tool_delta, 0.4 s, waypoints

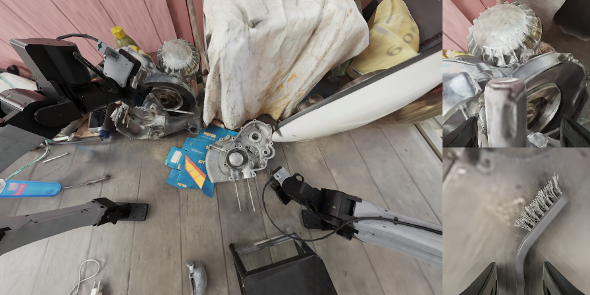R 239 597 35, -27 90 34, 79 0 61, 35. L -269 300 340, 24 48 84, 78 41 -47, 63. Camera 612, -2 94 34, 100 2 0

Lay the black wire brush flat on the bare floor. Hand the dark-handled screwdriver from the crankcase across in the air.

R500500500500500500496 L500500500501499499495
